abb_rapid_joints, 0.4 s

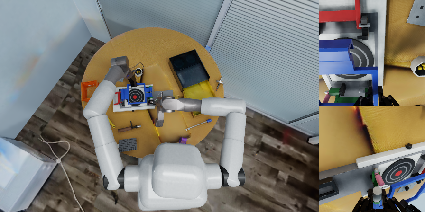R joints 88 16 -107 -94 -27 -2 51, 444 91 92, 38 35 -86, -7 93 35, 16. L joints -99 17 132 -42 126 -13 69, 565 193 97, 1 -21 -98, 100 7 0, 9. Camera 38 52 1227, 31 -1 -95, -2 -100 0
T_ROB_R: MoveAbsJ [88.5,16.2,-106.6,-94.0,-26.6,-2.4,50.5], vmax, fine, tool0;
T_ROB_R: g_MoveTo 15.6;
T_ROB_L: MoveAbsJ [-98.8,17.4,131.6,-41.8,126.0,-12.8,68.6], vmax, fine, tool0;
T_ROB_L: g_MoveTo 9.4;

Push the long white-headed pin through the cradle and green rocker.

T_ROB_R: MoveAbsJ [88.6,16.3,-106.7,-93.8,-26.8,-2.3,50.4], vmax, fine, tool0;
T_ROB_R: g_MoveTo 0.0;
T_ROB_L: MoveAbsJ [-100.4,14.6,133.3,-41.7,127.7,-16.0,69.9], vmax, fine, tool0;
T_ROB_L: g_MoveTo 0.0;
